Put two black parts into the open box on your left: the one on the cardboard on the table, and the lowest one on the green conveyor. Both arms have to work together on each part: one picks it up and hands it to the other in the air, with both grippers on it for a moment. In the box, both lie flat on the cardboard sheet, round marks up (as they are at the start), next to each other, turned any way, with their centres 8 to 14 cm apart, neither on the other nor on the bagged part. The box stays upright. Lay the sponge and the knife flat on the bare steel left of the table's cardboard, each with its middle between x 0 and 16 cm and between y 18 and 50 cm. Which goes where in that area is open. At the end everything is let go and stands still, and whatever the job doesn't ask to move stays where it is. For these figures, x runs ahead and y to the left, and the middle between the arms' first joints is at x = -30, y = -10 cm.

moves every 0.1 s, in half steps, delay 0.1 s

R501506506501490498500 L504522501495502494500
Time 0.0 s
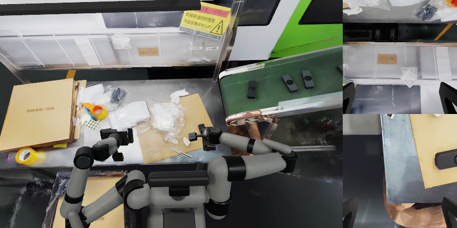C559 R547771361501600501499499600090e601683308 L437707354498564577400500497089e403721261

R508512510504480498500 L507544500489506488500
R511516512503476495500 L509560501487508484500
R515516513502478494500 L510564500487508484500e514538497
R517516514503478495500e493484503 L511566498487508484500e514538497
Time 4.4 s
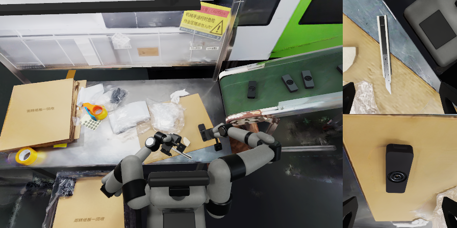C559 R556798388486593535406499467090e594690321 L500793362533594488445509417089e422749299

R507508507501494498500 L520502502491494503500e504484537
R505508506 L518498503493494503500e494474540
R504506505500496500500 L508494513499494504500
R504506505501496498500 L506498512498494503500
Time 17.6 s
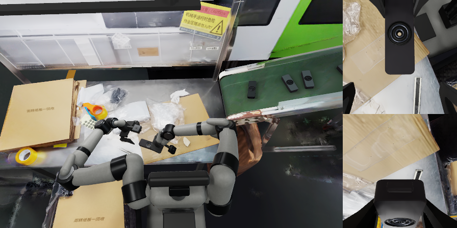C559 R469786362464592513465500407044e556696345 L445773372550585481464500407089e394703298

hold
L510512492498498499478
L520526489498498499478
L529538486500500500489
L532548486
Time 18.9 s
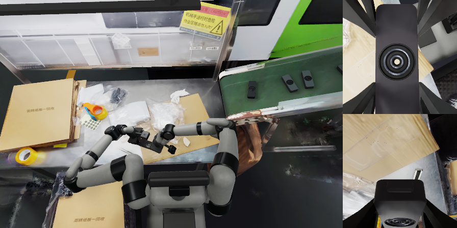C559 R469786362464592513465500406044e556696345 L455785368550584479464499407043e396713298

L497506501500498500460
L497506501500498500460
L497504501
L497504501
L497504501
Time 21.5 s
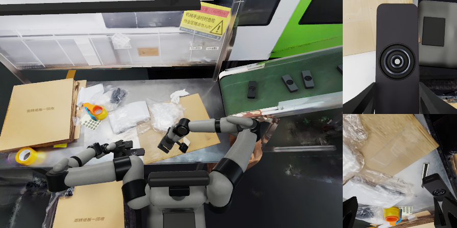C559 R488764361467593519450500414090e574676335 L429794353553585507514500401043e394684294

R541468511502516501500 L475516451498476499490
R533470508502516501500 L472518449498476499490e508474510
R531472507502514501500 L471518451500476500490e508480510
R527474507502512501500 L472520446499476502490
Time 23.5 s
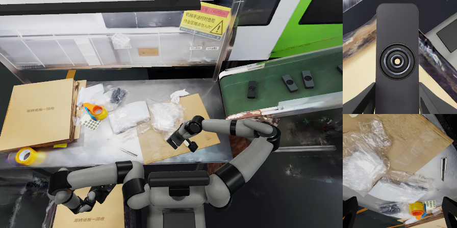C559 R501754363471592525435501424090e583667324 L397814305528584546585500447043e394692289

L475534456500474500490
L478540458501474498490
L480546459498474499490
L487552466498474499490
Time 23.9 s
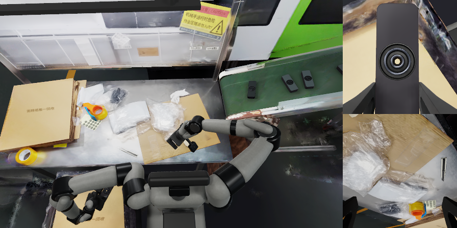C559 R501754363471592525435501424090e583667324 L391821297518585550593501464043e394701285

L492556477501476498490
L495560487502476497490
L498560489499476497490
L502562490499478497490
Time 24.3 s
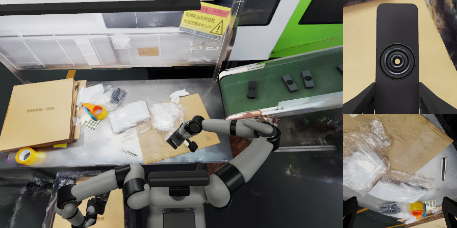C559 R501754363471592525435501424090e583667324 L388832294509584553598501482043e395712280

L502564490499482497490
L502560490499490497490
L505556489
L506542492
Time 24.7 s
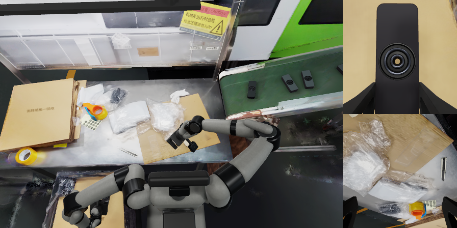C559 R501754363471592525435501424090e583667324 L387844293505584555599501490043e398721275

L507530493
L506516495498502499523
L503506495498502499523
L502502497498500499521
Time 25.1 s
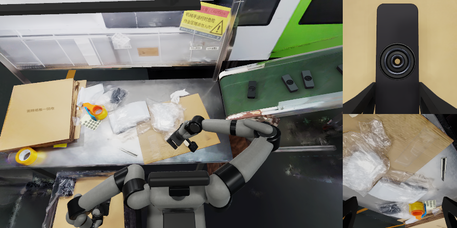C559 R501754363471592525435501424090e583667324 L388847293505584555599501489061e400725273

L501502496
L502502497
L502502497
hold
L501484498
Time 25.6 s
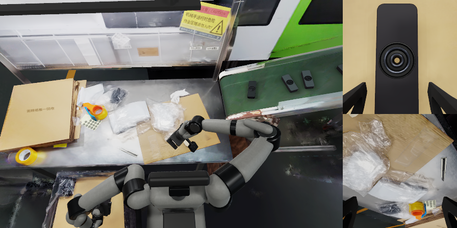C559 R501754363471592525435501424090e583667324 L388848293506584554599500489065e399724273

L501466498
L497442501
L492426509
L488424514502500504526
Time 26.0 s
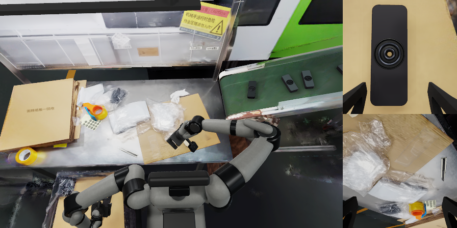C559 R501754363471592525435501424090e583667324 L390839290508585552599498489065e397717276

L486434517504500505526
L488446514503500502514
L493458510
L495466511
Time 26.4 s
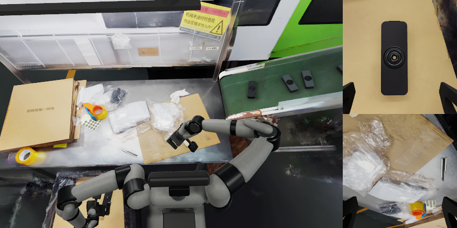C559 R501754363471592525435501424090e583667324 L389829291507585552599499488089e395708281

L498470513
L498474510
L496478509
L495482511
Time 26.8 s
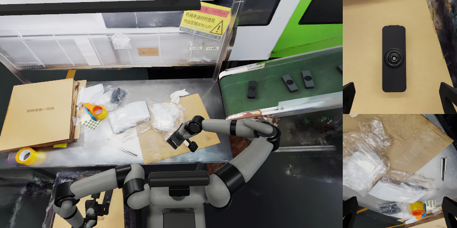C559 R501754363471592525435501424090e583667324 L389825291508585552599498488089e394704283

L496484509
L498484510
L496484509
L498484510
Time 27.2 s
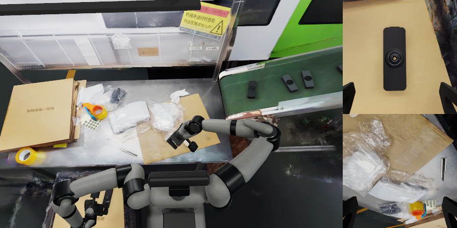C559 R501754363471592525435501424090e583667324 L389822291508585552599499488089e394702284

L496488509
L496494509
L499496509
L498496510
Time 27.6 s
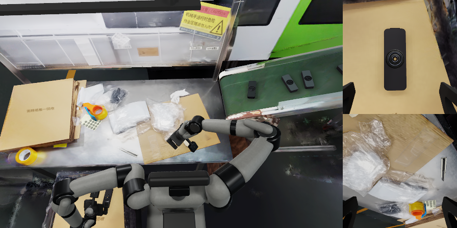C559 R501754363471592525435501424090e583667324 L389821291507585552599499488089e394702284

L498496510
L500496507
hold
hold
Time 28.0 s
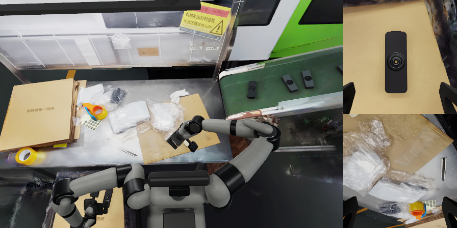C559 R501754363471592525435501424090e584667323 L389821292507584553599499489089e394701284

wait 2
R513490506500502500500 L510488514499504502500
R525482513500504500500 L522478528499510502500
R535474519500506500500 L534468543496518502500
R541474518499508497500 L534464546495520504500
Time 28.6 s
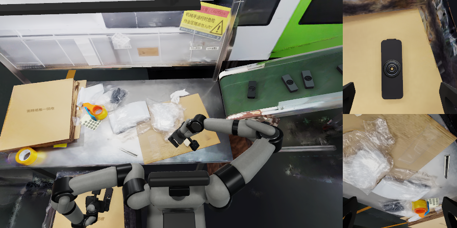C559 R504751365471592527433501425090e585665321 L393817297509585552599500483089e394696286

R531480514499506497500 L525470534498514503500
R529482515499504497500 L523472533498514503500
R532484517499506497500 L533470533493518503500
R538480522501508498500 L539462549495520504500
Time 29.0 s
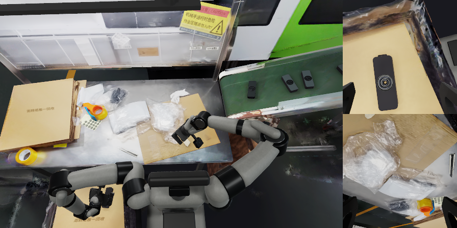C559 R509747368474592528431502428090e586663317 L401811305514586549596500473090e395688290

R527486514 L517474531497514505500
R524490512499506497500 L519474533498514503500
R525488513499506497500 L528470537495518504500
R532484517499508497500 L542460556498522503500
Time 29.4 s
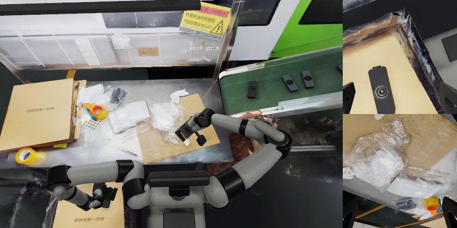C559 R514744370475592529428503430090e587661315 L407805312516588544593501464090e397679293

R524490514499506497500 L523472538498516503500
R524492512499508497500 L523474530496514502500
R530488513501510498500 L532470534494518501500
R534486518502510497500 L536468542497518501500e510466490
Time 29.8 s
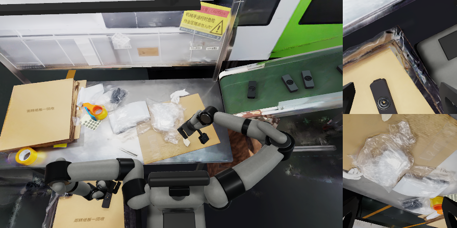C559 R518741372477592531425503434090e588660313 L413798320519589541589502454090e399672294

R538486522501512496500 L530472538498522503500e509468484
R541484521501512496500 L534472536495524504500
R549482527503514495500 L545470544494530501500
R549482527503514495500 L535472541495532504500
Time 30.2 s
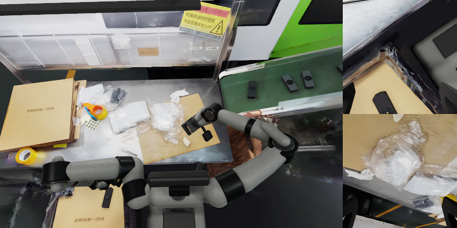C559 R524738376481592533420505440090e589658310 L420792328524590535580502440090e401665293

R548486526502516494500 L532478534491532506500
R548486526502516494500 L539478532491532506500e500492486
R549488524502514497500 L542480534492532504500e494500484
R551488525502514497500 L545482536493530503500
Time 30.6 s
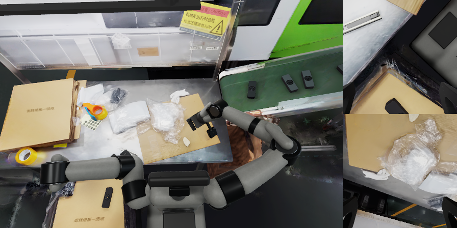C559 R532735381486592536415508448090e590657307 L426788335525594524566502425090e402663292

R552490524501514496500 L552484541494532501500
R549490524501514496500 L549488534493532503500
R549492524501514496500 L549494531495528504500
R551494525502516494500 L555492536499526502500
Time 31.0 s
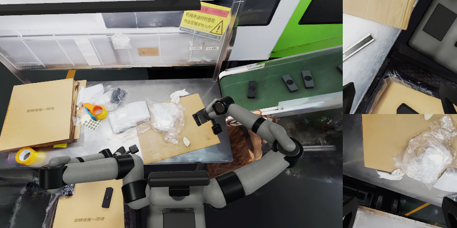C559 R541733386491592538411510456090e590657306 L436785342527595515548500412090e399668291

R551496525502516494500 L558492540502526501500
R549496524501514496500 L557496534501524503500
R550498523502514497500 L559500531501524503500
R550500523501514496500 L559502531502524501500
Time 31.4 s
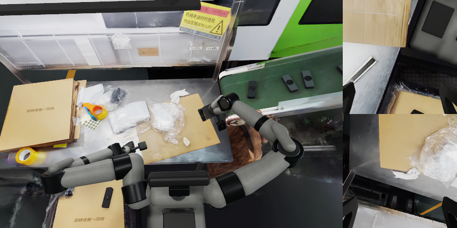C559 R550731391497591541407513464090e590657306 L446785349526596511532502405090e396680291

R552504524501514496500 L559504531501524503500
R552506524501514496500 L557508527501524503500
R548508521501514496500 L560508529501524503500
R549506524501514496500 L556512524499522504500
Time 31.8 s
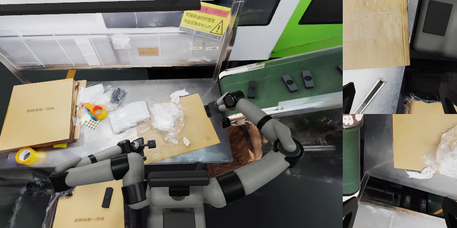C559 R559731396503591542405515474090e591657306 L457786354525597507515503401090e395693296

R546506525501514496500 L558514525499522502500e520552541
R547508523501514496500 L556518521499522502500e524536546
R545510524501512496500 L549510534501522506500
R545508524501512496500 L552500548507522505500
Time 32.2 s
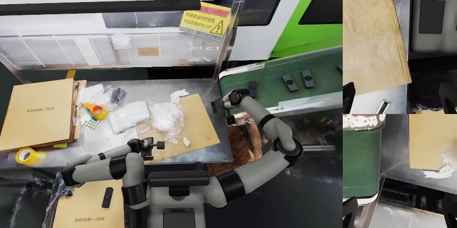C559 R568731401509590543403517484090e591658308 L468789359524597503499503400090e399704303

R545506524501514496500 L553512529502522504500
R545506524501514496500 L550518523499522504500
R543508522501512496500 L551514528499524504500e535522551
R543510522501512496500 L554510530501524506500e540518552
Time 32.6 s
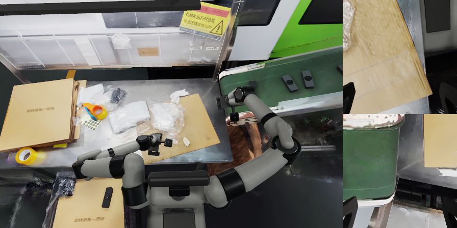C559 R577731406514589543402519493090e591660310 L478792363521598499483503402090e405710312

R545510524501514496500 L552510531501522506500
R545508524501514496500 L554510530502522504500
R543508525501512496500 L552512526501524506500
R542508524499512494500 L553514525499524504500
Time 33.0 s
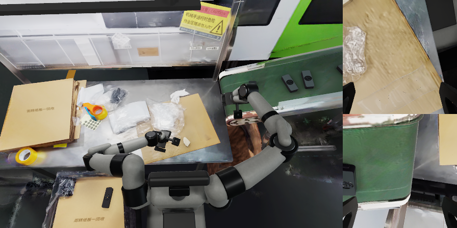C559 R586731411520588543402521503090e590661313 L489794368518598497467503406090e413714321

R543510522499512494500 L554512528501524506500
R541510521499512494500 L552512526501522506500
R544510521501512496500 L553512525499524504500
R544510521501512496500 L554512528501524506500
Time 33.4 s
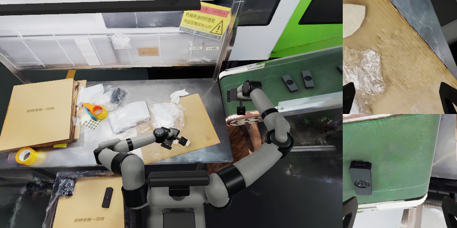C559 R595731416526587542403523512090e589664317 L500797374515599495451503413090e422717328

R544512521498514496500 L551514528500522507500
R541512521498514496500 L553512525500522507500e555524526
R521510512498506496500 L533506516499514504500e533518513
R518512510498504496500 L530506513499510502500
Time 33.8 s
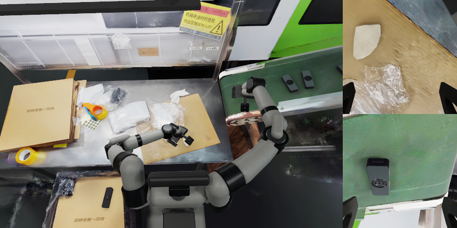C559 R602732420531586541405525521090e587666321 L510798379511599495438503421090e431720334

R524508512499506497500 L525516510498512503500
R526510511499508497500 L524514514499512504500
R514510505 L523504509501508503500
R507510505498502499500 L516504509501506503500
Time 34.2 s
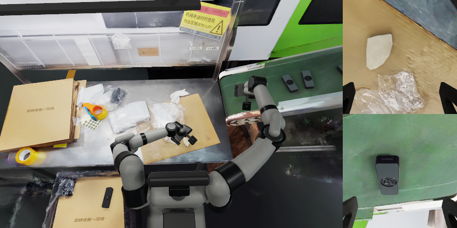C559 R607732422535585540407526525090e586667324 L515800380509599494432502426090e437722336

R508508506498504499500 L510508510498506503500
R513508506 L509508508498504503500
R509508504 L512504508501504503500
R506510502497502501500 L510504507
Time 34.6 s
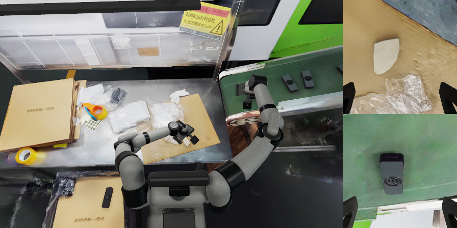C559 R609732423536584540408527527090e585668325 L517801381508599493430501429090e440722337

R504510501 L505506506498504503500
R506508502 L505506506
R506508502498502499500 L505504506499502504500
R502508501 L504504505
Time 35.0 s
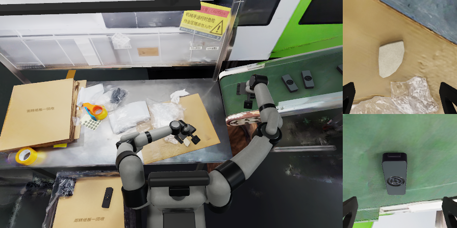C559 R611732424536584539408526529090e584669326 L519801382507599493428500431090e442723338

R500508500 L501502503
R501508498 L496504502
R501508498 L493504503
R503508499 L493504503
R501506498 L493504503
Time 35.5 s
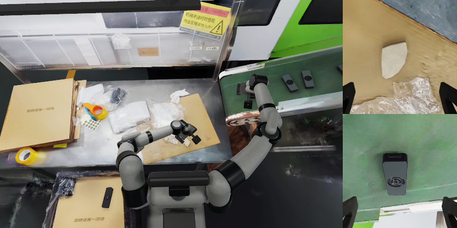C559 R611733424537585539408527529090e584669327 L520802382507600493427500431090e443723338

hold
hold
hold
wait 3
R512514508501498498483 L506514499500502500477
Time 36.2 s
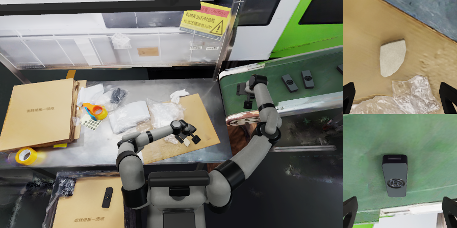C559 R611733424537585538408527529090e584670327 L519802383506600493427499431090e444723338

R520528516504498498483 L511530498500502500477
R522546520507496500492 L515544496499500497489
R521552522506494502500 L518550491
R523552523504496501500 L516552491
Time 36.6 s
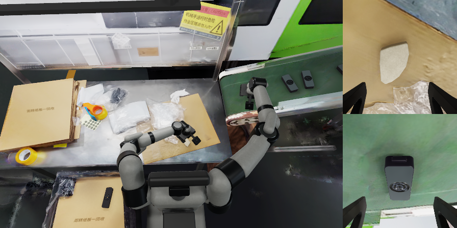C559 R616740428538582542408528528072e583674330 L520809383505600492427498432066e447726338

R522550525 L516552494
R511550527 L515546493
R505550525 L512540494
R496542519 L509530497
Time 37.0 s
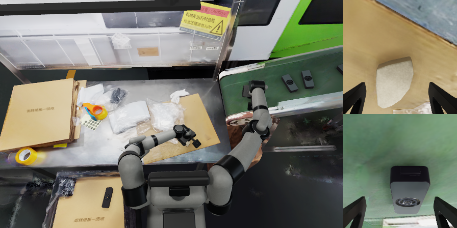C559 R623747433539581544409528529072e579681336 L522819382505600492427498432066e451730337

R492538512 L508522498
R492524504499498504460 L507512497501500498464
R494514498499498502460 L506504499501500498464
R496506499499498502460 L506500499501500498478
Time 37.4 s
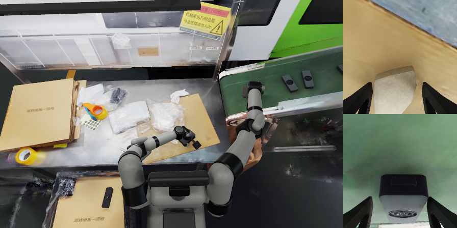C559 R622751435538581544408528528051e576686340 L522821382505600492427498432044e453731336

R500502500501500503460 L506502499501500498495e497510493
R498502499501500503460 L503502499501500498495e497510493
R496504499499500502460 L506502495499500497495
R497488493 L505488496499502497505
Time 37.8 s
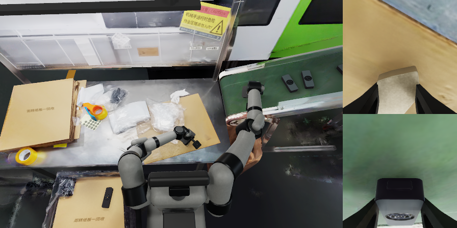C559 R622751435538581545408528527044e576685339 L522821383505600493427499431036e453732336

R492474490 L502478497
R492450487e524458468 L498464499
R496428485e537452457 L492456504
R499420480 L493448510
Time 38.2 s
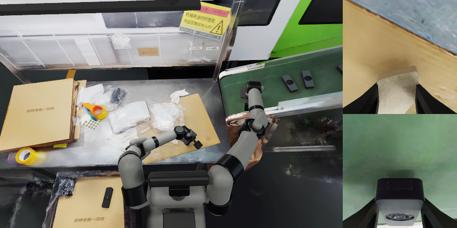C559 R617746432536583543407526526043e578680336 L524815381507599492426500433036e451730336

R498426482 L493448507
R498456489 L492470504
R502480497 L491490506
R503496499 L491502503
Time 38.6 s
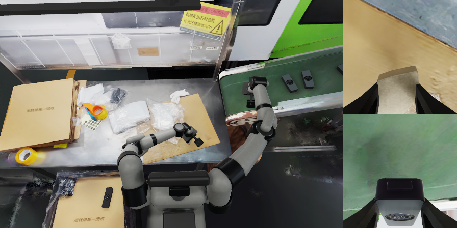C559 R616736430537582545408527527043e582673331 L524809382507599493426501433036e448728337

L493502503
L496500502
hold
hold
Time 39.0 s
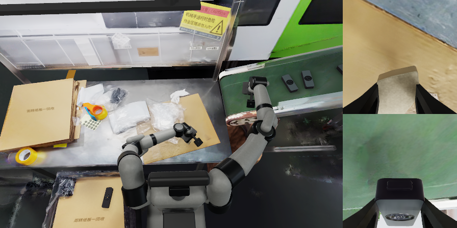C559 R616736430537582545408527527043e582673331 L523809381506600492426500432036e448728337

hold
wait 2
R489502495500496500490 L478486500
R476504488499492502490 L458474498500498500500
R470504487501492503490 L440468500
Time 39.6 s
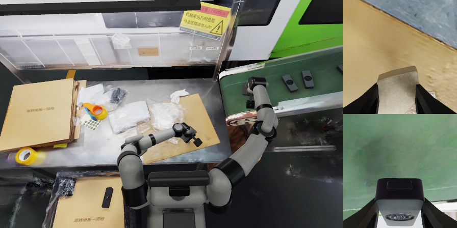C559 R614738428536582544407528525043e583673330 L522807381507599493426500433036e445727337

R472498488502492501490 L437468500501496503500
R469496488502492501490 L441470498
R469496488502492501490 L441474498500496500500
R469498488502490501490 L439478497500494500500
